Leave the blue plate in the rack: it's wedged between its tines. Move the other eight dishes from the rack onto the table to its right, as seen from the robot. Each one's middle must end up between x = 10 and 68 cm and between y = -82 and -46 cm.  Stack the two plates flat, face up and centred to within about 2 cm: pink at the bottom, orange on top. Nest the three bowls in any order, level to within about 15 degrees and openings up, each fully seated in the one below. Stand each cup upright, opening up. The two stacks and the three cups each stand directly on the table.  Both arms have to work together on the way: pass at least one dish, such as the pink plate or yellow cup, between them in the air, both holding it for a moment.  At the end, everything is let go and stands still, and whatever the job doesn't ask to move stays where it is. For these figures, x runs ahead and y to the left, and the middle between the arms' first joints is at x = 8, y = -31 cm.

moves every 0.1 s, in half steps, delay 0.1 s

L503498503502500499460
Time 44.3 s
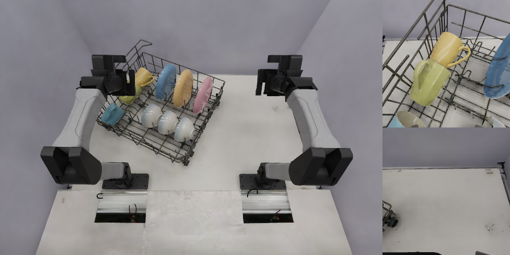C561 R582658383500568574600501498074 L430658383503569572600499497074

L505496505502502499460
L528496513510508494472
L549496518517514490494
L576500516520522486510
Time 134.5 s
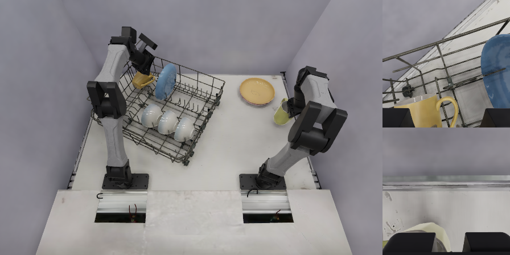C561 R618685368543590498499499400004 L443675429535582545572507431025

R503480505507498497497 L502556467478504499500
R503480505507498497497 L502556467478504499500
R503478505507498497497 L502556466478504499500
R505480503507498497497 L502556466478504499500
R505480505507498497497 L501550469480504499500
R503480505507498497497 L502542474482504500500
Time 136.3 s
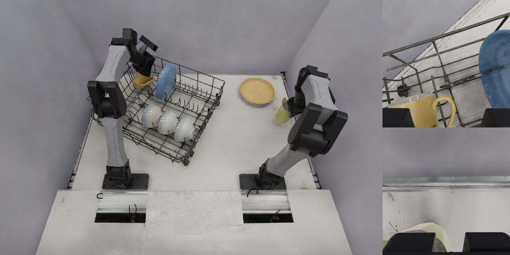C561 R618684368543590500499501400004 L444677428536583543572505431025

R503492505 L500536475484502500500
R503492505 L499532477485502501500
R503492505 L500526482487502501500
R503494505 L500522484490502500500
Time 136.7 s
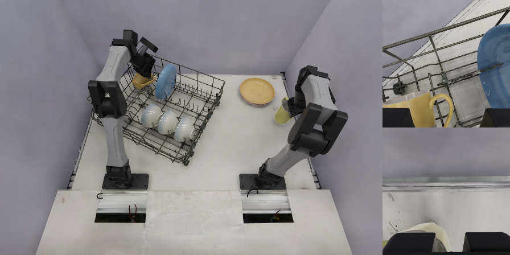C561 R618684368543590500498501400004 L444679427536584540572503430025

R503492505 L499520485490502500500
R501494504 L499518485492502500500
R501492504 L501518486492502500500
R501494504 L501518488492502500500
R501494506 L501516488492502500500
R501494504 L501516488492502500500
R502496509503496497497 L501516488494502501500
R504500511505494495497 L498516489494502501500
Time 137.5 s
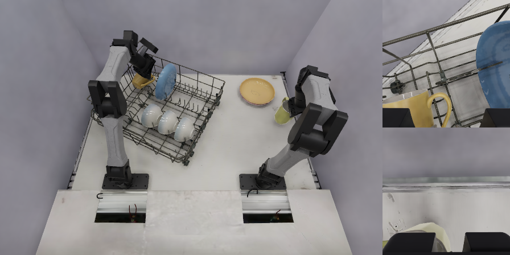C561 R619684367543590500498501400004 L444680426536585539572502430025

R504506511505492495497 L498514489494502501500
R504512509503490495497 L500512492494502501500
R501518504501492494497 L500512490494502501500
R500524500499492496497 L500512492494502501500
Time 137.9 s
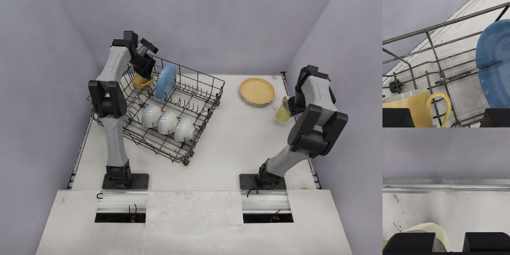C561 R619684369545589503501503400004 L444681426536585539572501430025

R500524500499494496497 L500512492
R500522500501494494497 L500510492
R501516502501494494497 L500510492
R501516504501496496497 L500510492
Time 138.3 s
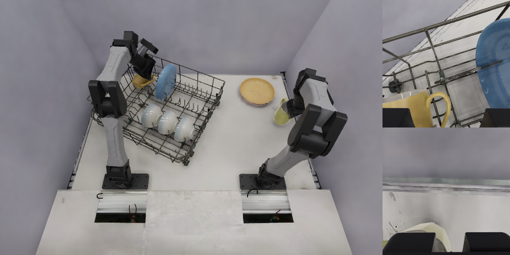C561 R619687368545589504504502400004 L444681426536585538572501430025

R501516506 L500508492
R501520504 L500508492
R498526501 L500508492
R498528500 L500508492
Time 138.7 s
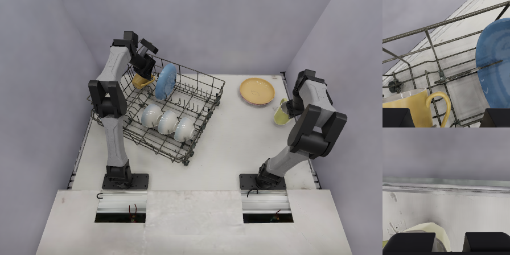C561 R619688368546589505504504400004 L444681426536585538572501430025

R498526501 L500508492
R500526502 L499508494
R499526504 L501506496
R500528502
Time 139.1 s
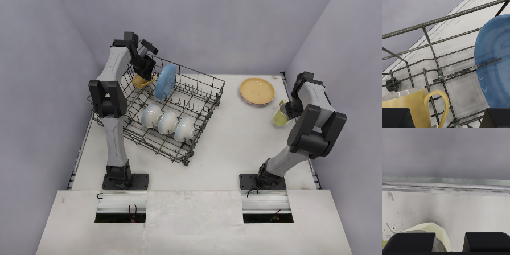C561 R619691368546589505504504400004 L444682425536586536571500430025

R500530502
R498532501
R498530501 L500496502
R498532501
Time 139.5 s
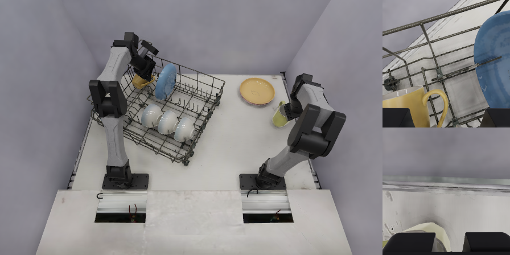C561 R619693368546589506504504400004 L444682425536586535571499430025

R500534502
R500534502
R498538501
R496542499
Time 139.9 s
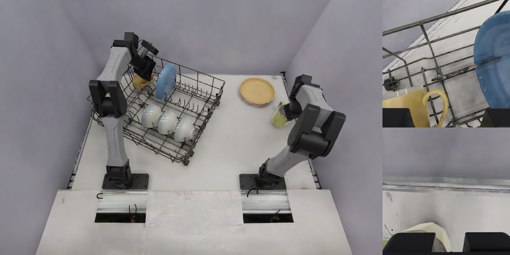C561 R620694368547588507505505400004 L444682425536586535571499430025

R500500500500500500497
R500500500
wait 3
R498502501500500500525 L501502504
R498502501500500500525 L501504506504500501500
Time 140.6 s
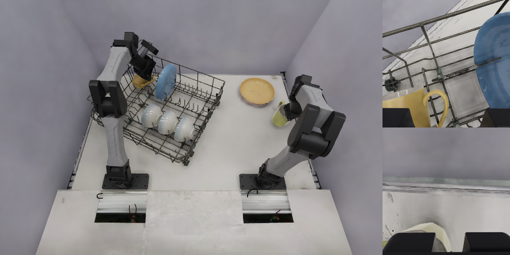C561 R620694369547588507505505400005 L444682425536586536571499430025

R498502501500500500522 L505514512
R498504500 L510524517505498503500
R497504497 L514538520503498505500
R497504495 L520552519
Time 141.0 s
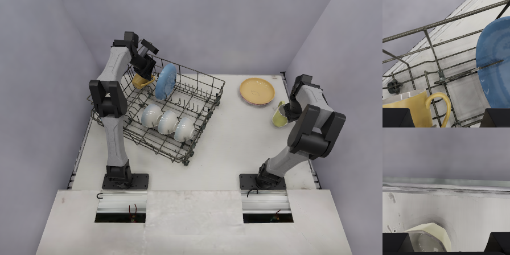C561 R620693369548587508505506400029 L444682426536585538571501429025

R490492491 L522558520
R484480488496502501500 L519560517
R475466486495502503500 L511550513
R469458482493502503500 L506536510
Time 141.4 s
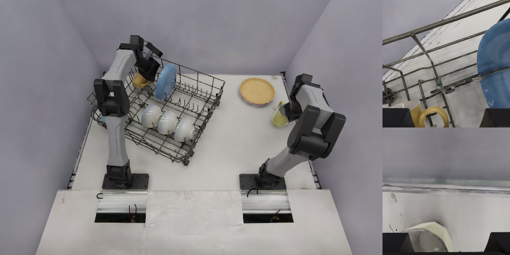C561 R619691369548587509505508400029 L448688429536585537570501428025

R471456477491502502500 L501524506
R474462471487502503500 L499518504
R478470470487502503500 L500518502
R482480471487502503500 L500518500
